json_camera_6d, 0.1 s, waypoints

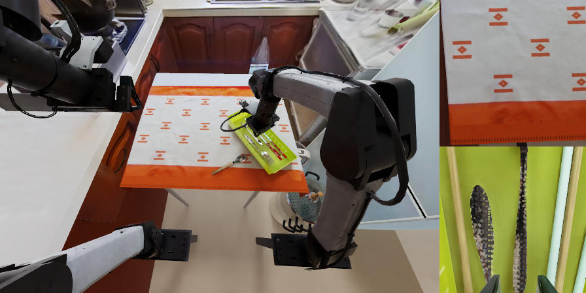R 150 -53 609, 2 48 88, 84 -49 25, 20. L -233 -95 344, 4 4 100, 100 2 -4, 98. Camera 558, -2 -49 -87
{"right": {"position": [0.150, -0.053, 0.609], "rotation": [-0.547, -0.730, 0.411, 0.837, -0.486, 0.251], "gripper": 0.020}, "left": {"position": [-0.233, -0.095, 0.344], "rotation": [0.025, -0.999, 0.036, 0.999, 0.024, -0.041], "gripper": 0.098}}

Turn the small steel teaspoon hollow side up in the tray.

{"right": {"position": [0.154, -0.049, 0.614], "rotation": [-0.533, -0.722, 0.441, 0.845, -0.473, 0.249], "gripper": 0.018}, "left": {"position": [-0.233, -0.095, 0.344], "rotation": [0.025, -0.999, 0.036, 0.999, 0.023, -0.041], "gripper": 0.098}}
